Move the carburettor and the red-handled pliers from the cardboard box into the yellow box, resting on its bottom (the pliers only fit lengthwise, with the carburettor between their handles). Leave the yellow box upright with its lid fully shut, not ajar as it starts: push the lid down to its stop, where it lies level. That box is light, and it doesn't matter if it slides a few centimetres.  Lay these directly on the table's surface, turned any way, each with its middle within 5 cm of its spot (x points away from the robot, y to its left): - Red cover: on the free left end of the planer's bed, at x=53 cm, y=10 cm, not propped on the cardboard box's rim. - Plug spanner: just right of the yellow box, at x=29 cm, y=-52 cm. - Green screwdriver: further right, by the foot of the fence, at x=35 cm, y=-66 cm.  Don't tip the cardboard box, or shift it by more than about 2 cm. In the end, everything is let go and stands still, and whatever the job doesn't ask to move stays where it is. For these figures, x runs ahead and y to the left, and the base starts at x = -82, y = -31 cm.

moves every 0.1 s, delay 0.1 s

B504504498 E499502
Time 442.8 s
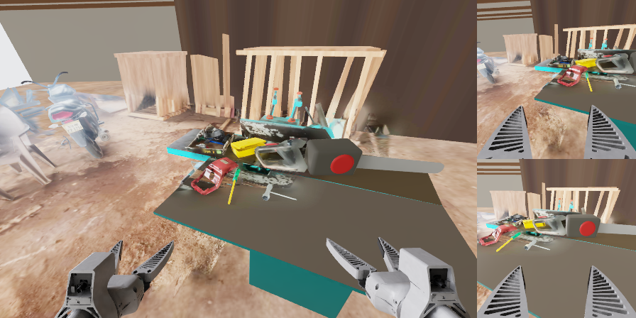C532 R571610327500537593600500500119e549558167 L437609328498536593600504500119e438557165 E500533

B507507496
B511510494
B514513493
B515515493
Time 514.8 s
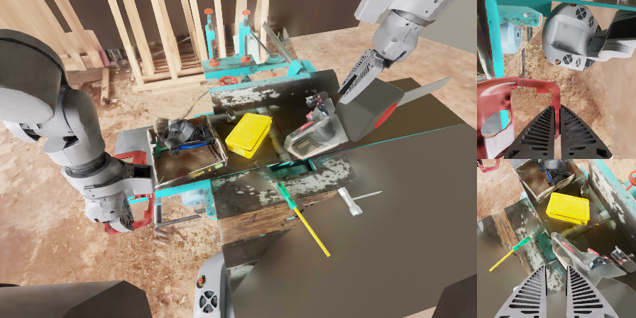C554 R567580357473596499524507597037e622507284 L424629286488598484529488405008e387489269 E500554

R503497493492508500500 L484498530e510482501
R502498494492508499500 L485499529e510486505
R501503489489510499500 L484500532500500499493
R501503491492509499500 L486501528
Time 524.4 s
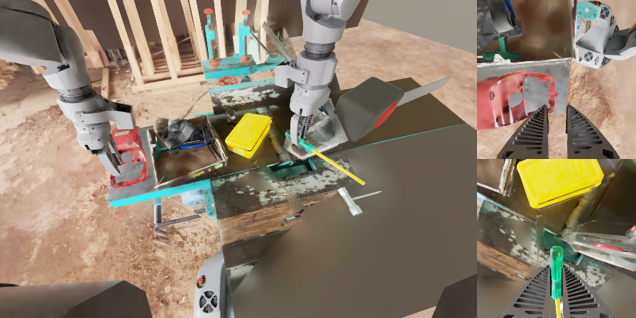C554 R542609345507599492572501569018e587493309 L402624329489598486531490406035e392489279 E500554

R505495531506489497490e486494503
R503492536507489497490
R502495534507489497490
R506501534506487497490e492498502
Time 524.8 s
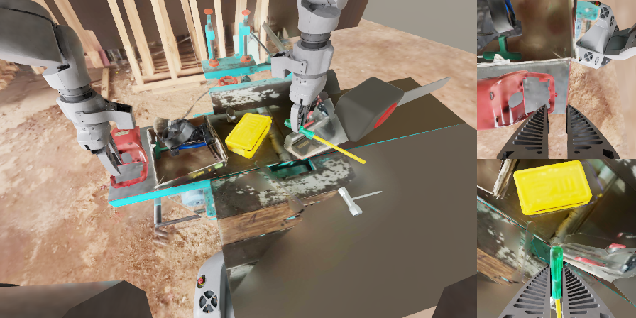C554 R543607357511599501562493578018e583492310 L402624329489598486531490406035e392489279 E500554

R504502529505489497490e491492500
R502500532507488498490
R503498537508487498490
R503500532506489498490
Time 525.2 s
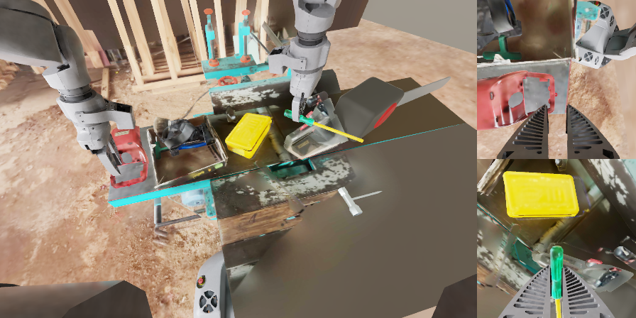C554 R545607369514598511547483587018e580491311 L402624329489598486531490406035e392489279 E500554

R503501532506489497490
R504501536507487497490e499497499
R503501531507488498490e501498499
R502499532507488498490
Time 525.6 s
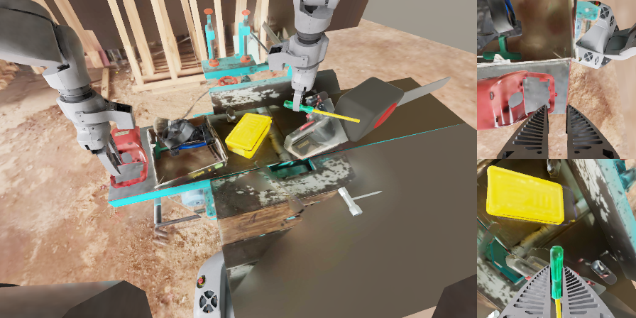C554 R547607382515596522532474591018e580491311 L402624329489598486531490406035e392489279 E500554

R504500536507487498490
R504501532506488498490
R503501532506488498490
R504501535507487497490
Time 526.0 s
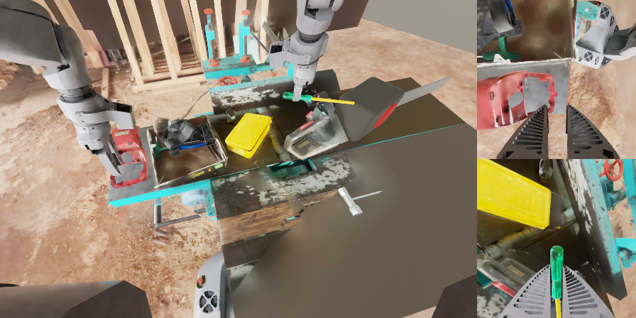C554 R548606396513593534515464592018e581492310 L402624329489598486531490406035e392489279 E500554

R504501531506489498490
R503503531506489498490e510513501
R504504535507488498490e511516502
R503507530506489499490
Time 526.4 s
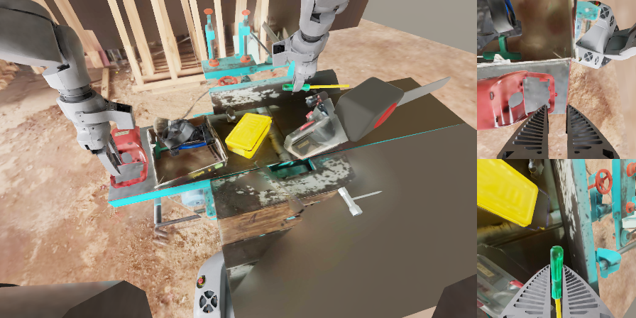C554 R549606409510589545498455589018e583495311 L402624329489598486531490406035e392489279 E500554

R503516526505491499490
R501524526504492499490
R500531525504493499490
R500521515502495500490
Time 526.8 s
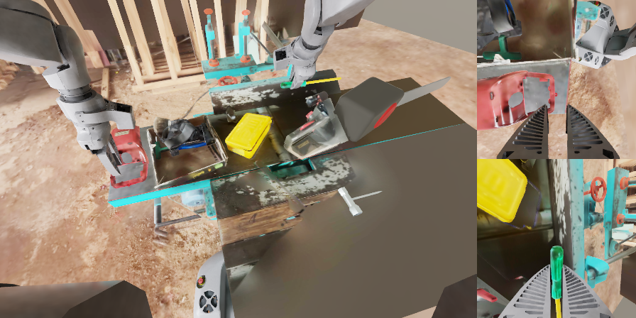C554 R549612421505585553487448585018e585501313 L402624329489598486531490406035e392489279 E500554

R500526504
R500532503
R500537502501499499490
R499538501e500531504
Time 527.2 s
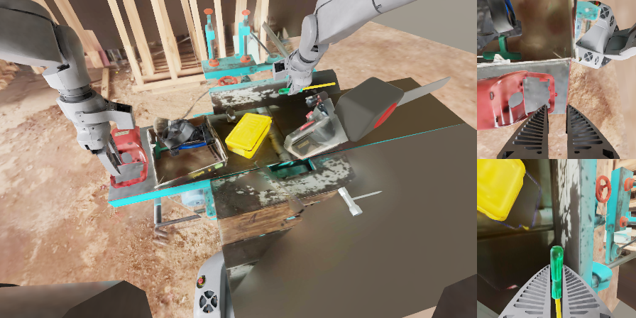C554 R549622424503584554485447584018e584510315 L402624329489598486531490406035e392489279 E500554

R500539500e499534503
R504536499
R503533503
R498531508
